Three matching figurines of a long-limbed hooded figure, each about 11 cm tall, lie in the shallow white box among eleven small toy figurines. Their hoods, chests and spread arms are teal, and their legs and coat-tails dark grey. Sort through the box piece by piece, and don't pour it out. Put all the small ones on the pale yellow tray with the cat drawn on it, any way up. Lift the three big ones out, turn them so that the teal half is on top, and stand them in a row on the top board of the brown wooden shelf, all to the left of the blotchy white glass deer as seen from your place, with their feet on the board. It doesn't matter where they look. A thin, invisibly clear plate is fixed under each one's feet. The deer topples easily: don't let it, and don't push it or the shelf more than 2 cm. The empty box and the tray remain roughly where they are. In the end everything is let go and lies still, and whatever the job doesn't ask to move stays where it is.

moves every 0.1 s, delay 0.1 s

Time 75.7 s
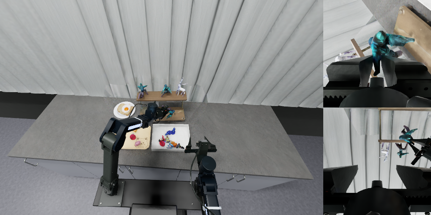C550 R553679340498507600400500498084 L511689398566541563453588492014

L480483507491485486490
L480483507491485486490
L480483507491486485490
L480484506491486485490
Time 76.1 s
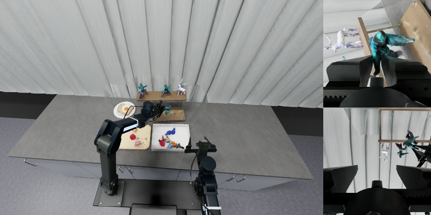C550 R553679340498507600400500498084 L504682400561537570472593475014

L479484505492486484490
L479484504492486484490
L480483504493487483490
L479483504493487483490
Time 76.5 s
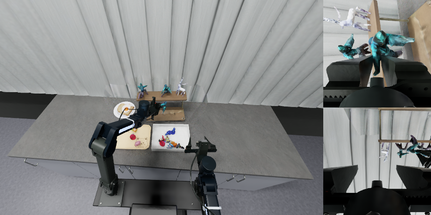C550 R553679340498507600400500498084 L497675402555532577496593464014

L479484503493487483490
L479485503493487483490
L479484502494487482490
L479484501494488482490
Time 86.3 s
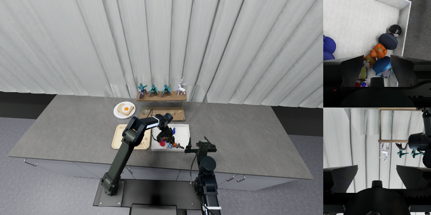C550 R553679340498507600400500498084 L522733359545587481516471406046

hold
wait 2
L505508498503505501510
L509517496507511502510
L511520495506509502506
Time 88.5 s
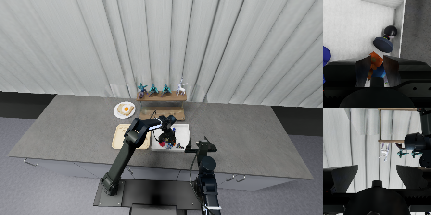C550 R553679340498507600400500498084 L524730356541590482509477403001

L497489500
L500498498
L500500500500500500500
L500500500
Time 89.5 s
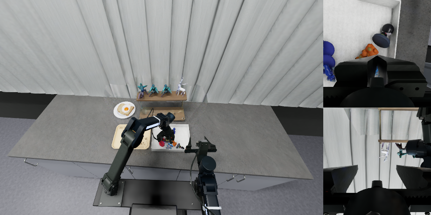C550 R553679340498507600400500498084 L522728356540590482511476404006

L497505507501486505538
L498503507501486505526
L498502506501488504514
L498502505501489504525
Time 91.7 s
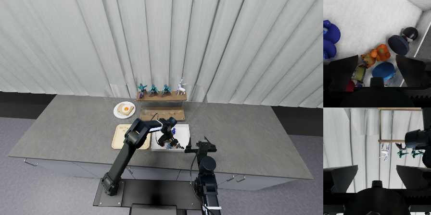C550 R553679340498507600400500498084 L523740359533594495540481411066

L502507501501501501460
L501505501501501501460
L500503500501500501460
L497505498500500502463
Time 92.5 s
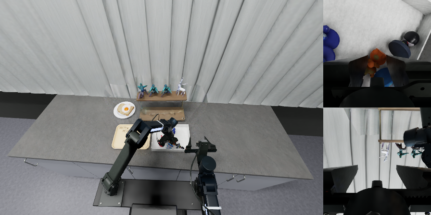C550 R553679340498507600400500498084 L525741360535594496540481410032

L495489498
L494481498
L497473498
L496464501500500497470
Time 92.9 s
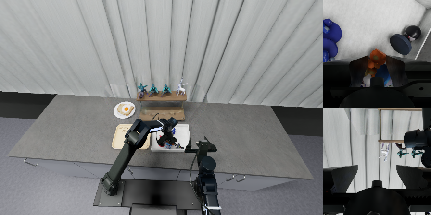C550 R553679340498507600400500498084 L522737359529596495541483410030

L492459502500500496470
L495472502500501497470
L501486501500501497490
L505494500500501497490
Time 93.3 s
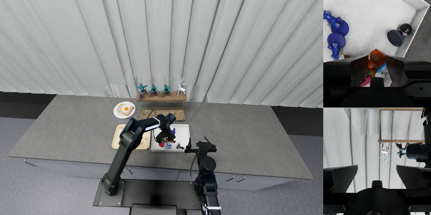C550 R553679340498507600400500498084 L518728359530595496542483411030

L506494501500501497490
L506494501501501497490
L506494501501501497490
L505495501501501497490
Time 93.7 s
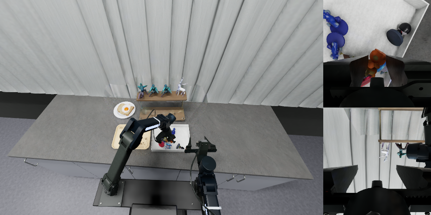C550 R553679340498507600400500498084 L519728359530595495541483411030

L503495501
L502497501
hold
hold
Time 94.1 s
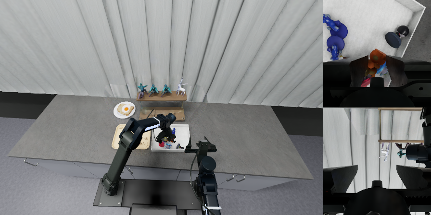C550 R553679340498507600400500498084 L520727359532595496540482410030

hold
L485500500499500499490
L470500500
L462500503499500498490
L474500503
L476501501500502498490
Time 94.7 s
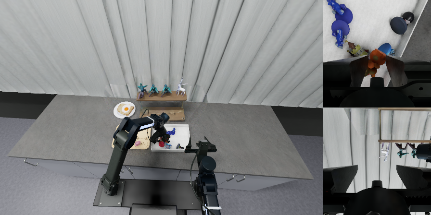C550 R553679340498507600400500498084 L507727360534594495541480411030

L472501499500502497490
L463501501499501497490
L472500502
L474500500500502498490
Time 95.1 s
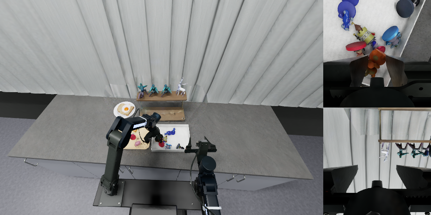C550 R553679340498507600400500498084 L495727359536593493540478411030

L470500499500503498490
L463501501499502498490
L472501500
L473500498499502498490
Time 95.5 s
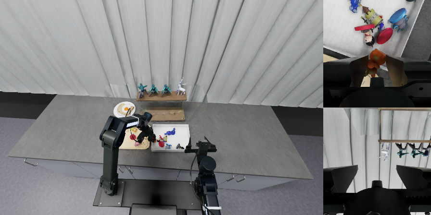C550 R553679340498507600400500498084 L484728359538592492538477410030

L469500497499502498490
L461501499499501498490
L471501498
L473500498499502499490
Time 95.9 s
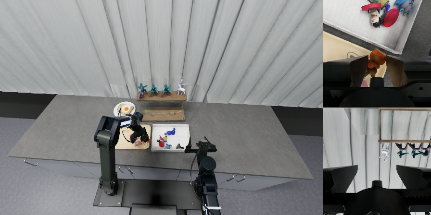C550 R553679340498507600400500498084 L471728359541591492537475410030

L469500498498502498490
L461501498498501498490
L471501497
L473503495498503499490
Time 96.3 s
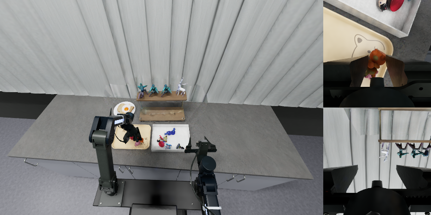C550 R553679340498507600400500498084 L459728359543590491536474410030

L469505495498503498490
L464506497498502498490
L473505497
L484510497
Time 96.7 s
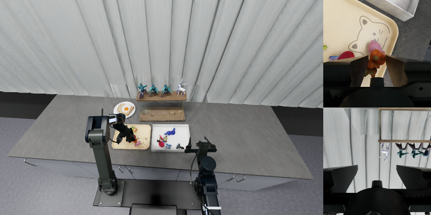C550 R553679340498507600400500498084 L447729358545589490534472410030

L490516497
L492517498498501500490
L493515499
L494512499
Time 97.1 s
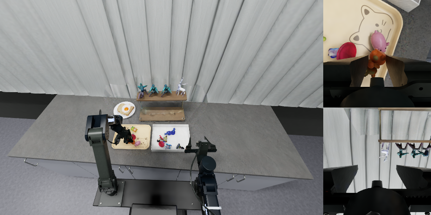C550 R553679340498507600400500498084 L445734358546588488532471410030

L495510500
L495508500
L495508499
L495509499
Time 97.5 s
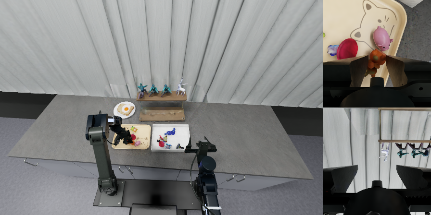C550 R553679340498507600400500498084 L443737358546588488532471410030

L495509499
L497506498499500500514
L498503498499500500513
L499502498499500500511
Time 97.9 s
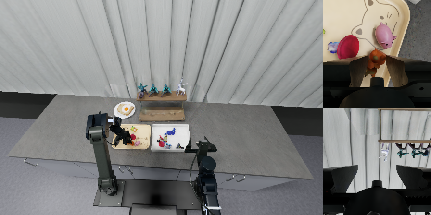C550 R553679340498507600400500498084 L442739358546588488532471410040

L499502498
L499502498
L499502498
L499502499
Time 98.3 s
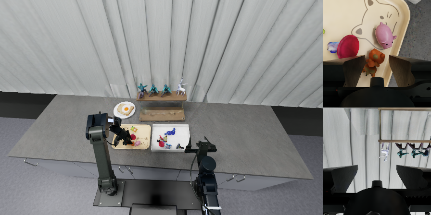C550 R553679340498507600400500498084 L442739358546588488532471410042

hold
hold
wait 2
L501484502
L502469505499500501500
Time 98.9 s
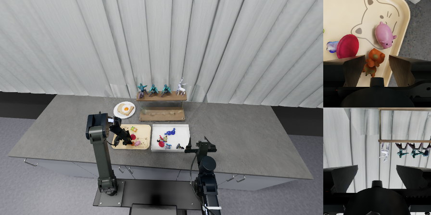C550 R553679340498507600400500498084 L442738358547588487532470410042

L517472508499500504505
L530485507498499506505
L538494505497498506500
L525495505498497505500
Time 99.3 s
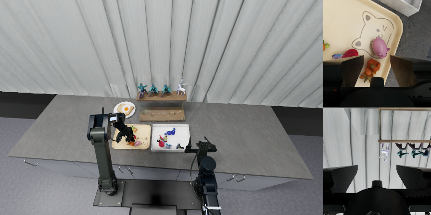C550 R553679340498507600400500498084 L452731361542590485532470410046

L524497507498497505500
L529499508498497506500
L537501507498497506500
L527502504498497504500
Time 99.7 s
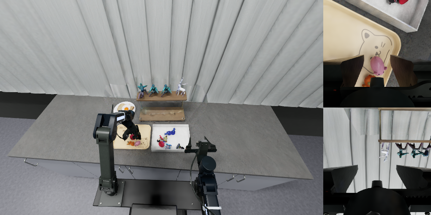C550 R553679340498507600400500498084 L463730364536592484535470411046

L525502505498497505507
L529502507498497506507
L537502506498498506500
L527501503498498504500
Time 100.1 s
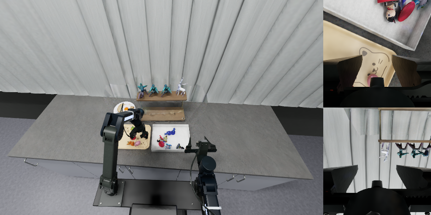C550 R553679340498507600400500498084 L475731367531594483538471412052

L525502503498497505500
L527502505497497506500
L531502504498498505500
L526501501497498504500
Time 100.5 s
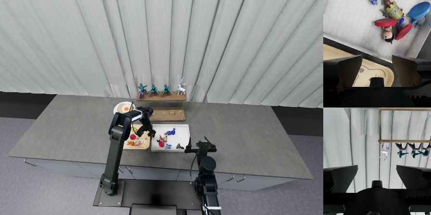C550 R553679340498507600400500498084 L486731369526595481541472413052

L513501501498498503500
L510501501498498503506
L510502502499498503506
L512502501499499502500
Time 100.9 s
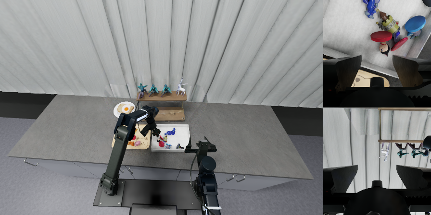C550 R553679340498507600400500498084 L491731370523595480543472414057

L511501499499499502500
L509501500
L508501500499499502500
L507501500
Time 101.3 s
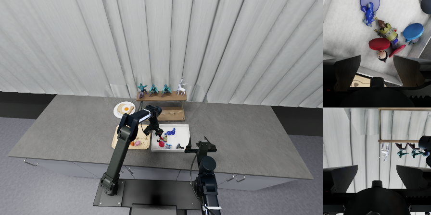C550 R553679340498507600400500498084 L495732371521596480544472415057

L507501500498499502500
L506501500
L503502498
L501502498
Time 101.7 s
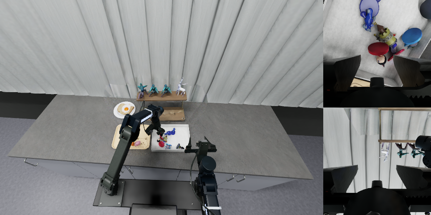C550 R553679340498507600400500498084 L497732371520596479545472415057

hold
hold
hold
hold
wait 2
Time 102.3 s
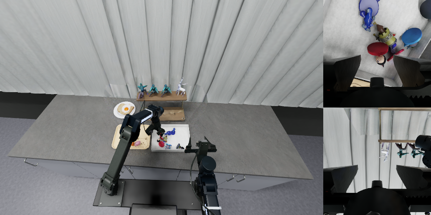C550 R553679340498507600400500498084 L497732371520596478545471415057

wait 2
L502511497500500500505
L504521494500500500505
L505525494500500500505
L506521496
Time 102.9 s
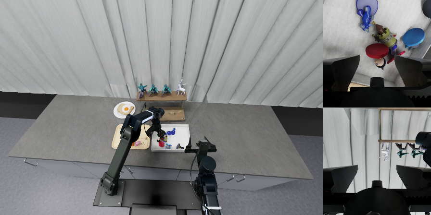C550 R553679340498507600400500498084 L498738369519595477545471416062

L504514499
L503511499
L501506500500499499460
L501503500500500499460
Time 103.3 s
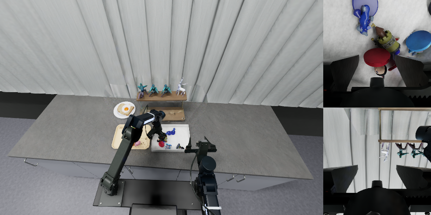C550 R553679340498507600400500498084 L499742368519596478545471416050

L500501500500500499460
L500501500500500500460
L500501501500500500460
L500501500500500500460
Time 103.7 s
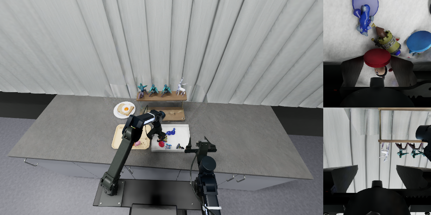C550 R553679340498507600400500498084 L499742368519596478546471416045

L500490500
L499479500
L494466500
L490457502
L492471502
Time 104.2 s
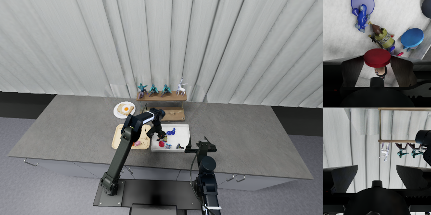C550 R553679340498507600400500498084 L498733368519596478546471416045

L496487501
L499497499
L500497498
L500497499
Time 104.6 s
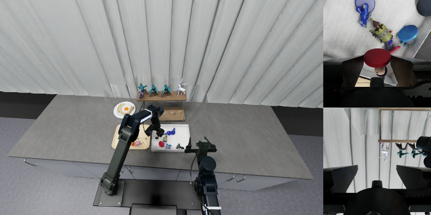C550 R553679340498507600400500498084 L496730368519596478546471416045

L500497499
L501497500
L501498500
L500498501
L500498501
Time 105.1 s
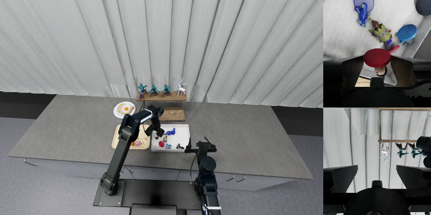C550 R553679340498507600400500498084 L496730368519596477546471416045

hold
hold
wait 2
L485498502500502500490
L470496503500505500490
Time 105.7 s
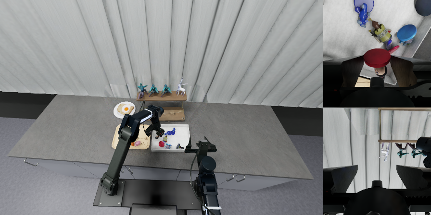C550 R553679340498507600400500498084 L495729368519596477545471415045

L462496504500507501490
L462498503499507501490
L463500501499508501490
L462500501499508501490
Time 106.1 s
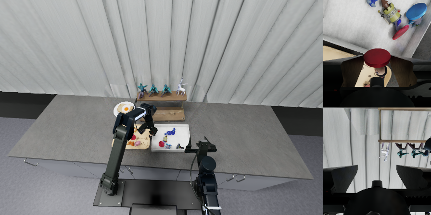C550 R553679340498507600400500498084 L481728370518595476538470413045

L461500502500507501490
L460500503500507501490
L462501503499508502490
L462501502499508502490
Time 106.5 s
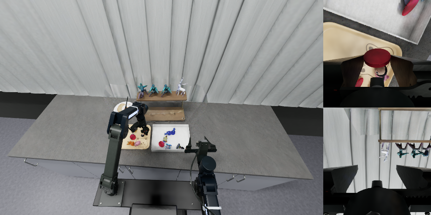C550 R553679340498507600400500498084 L466727371515595474532471410045

L461501502499508501490
L461502501499508501490
L460503501499507502490
L461503502499507502490
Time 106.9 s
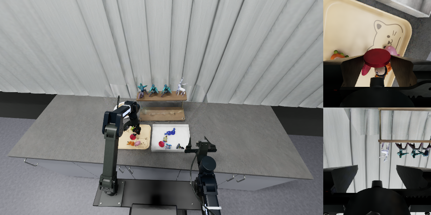C550 R553679340498507600400500498084 L451727372512595473525471408045

L462504502499507502490
L462510502499509502490
L463515501498510502490
L467516501498510502490
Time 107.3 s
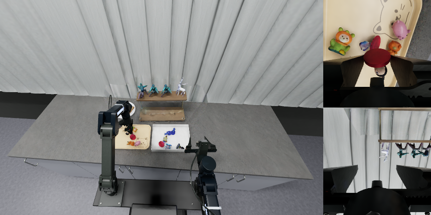C550 R553679340498507600400500498084 L437729374509596472517471406045

L479511500499507501490
L489514499499504501490
L495519500
L496521500
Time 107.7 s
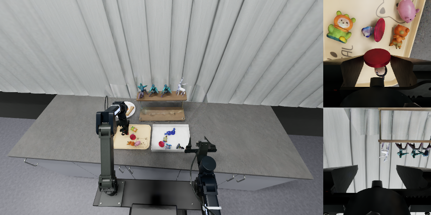C550 R553679340498507600400500498084 L431734374507595471512470405045

L496518500
L496515500
L496513499
L496512499
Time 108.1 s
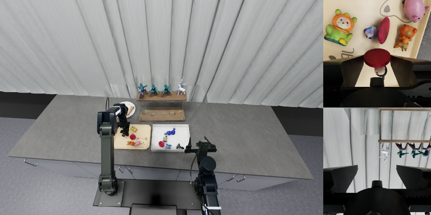C550 R553679340498507600400500498084 L431738374507595471512470405045

L497512499
L496513498
L497512498
L497508499500500501514
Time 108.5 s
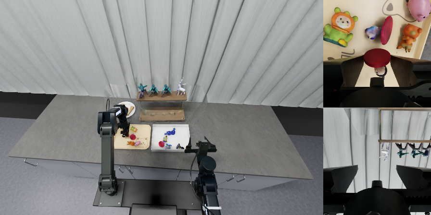C550 R553679340498507600400500498084 L430741374507595471512470405045

L498505499500500501513
L498504498499500501511
L498504498
L498504499
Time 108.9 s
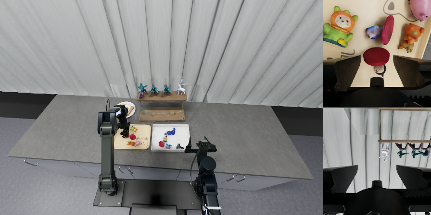C550 R553679340498507600400500498084 L430742374507595471512470405056

L498503499
L499502499
hold
hold
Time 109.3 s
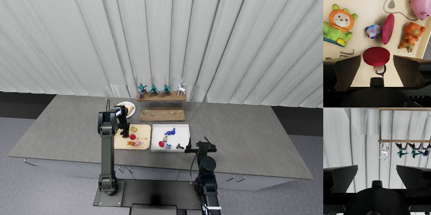C550 R553679340498507600400500498084 L430743374506595470512470405056

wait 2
L502486503
L503471505
L508469504501505499500
L514474501502510499500
L519485499502516498500
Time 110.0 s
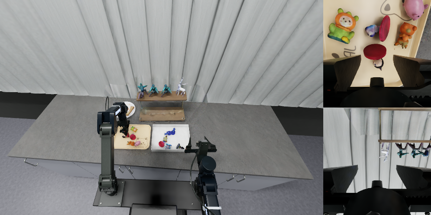C550 R553679340498507600400500498084 L432734375505595471507470405056

L520491498502519497500
L520494497503521497500
L522495498504521497500
L527496499505521497500
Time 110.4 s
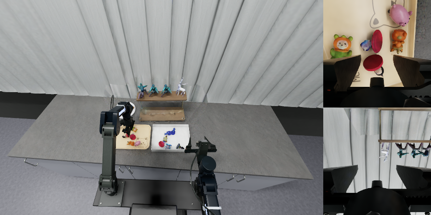C550 R553679340498507600400500498084 L440732374501596472481473406056

L530497498505522497500
L534497498504522497500
L537496498504521497500
L523496499503513498500
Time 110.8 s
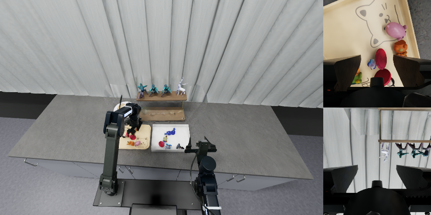C550 R553679340498507600400500498084 L453732372497597476455477414056

L520496500504513497500
L522497500504516497500
L530497499505520497500
L533497498505522496500
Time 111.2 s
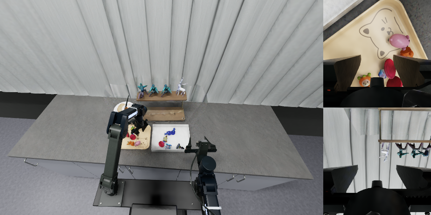C550 R553679340498507600400500498084 L462732371495598480438481424056

L530496499505521496500
L530496499504521496500
L530497499504521497500
L531497499505522496500
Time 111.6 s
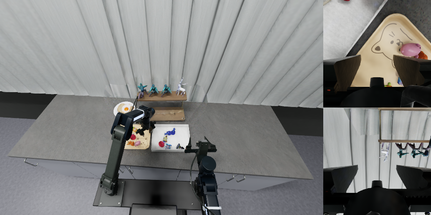C550 R553679340498507600400500498084 L473732369494599485419487443056

L532498499505522496500
L532498499504521496500
L533498499504521496500
L533501499504521496500
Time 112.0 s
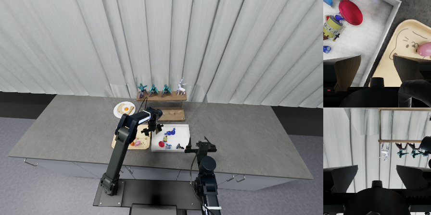C550 R553679340498507600400500498084 L485732368495599490406492467056

L532502498504522496500
L531502499504521496500
L521501501504514497500
L518502502503512497500
